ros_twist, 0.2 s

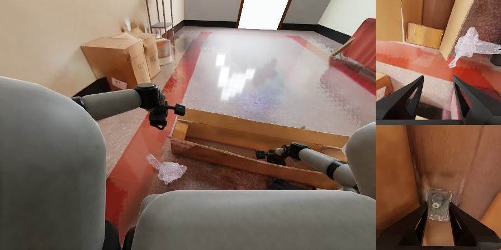R 425 -417 21, -4 1 -100, 97 -22 -4, 41. L 503 178 301, 17 1 -98, -98 0 -17, 63. Base. Camera 63 60 732, 70 -1 -71, 0 -100 0

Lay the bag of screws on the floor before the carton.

right_twist: {linear: {x: 0.000, y: 0.000, z: 0.000}, angular: {x: 0.00, y: 0.00, z: 0.00}}
right_gripper: {position: 0.000}
left_twist: {linear: {x: 0.000, y: 0.000, z: 0.000}, angular: {x: 0.00, y: 0.00, z: 0.00}}
left_gripper: {position: 0.063}
cmd_vel: {linear: {x: 0.000, y: 0.000}, angular: {z: 0.00}}
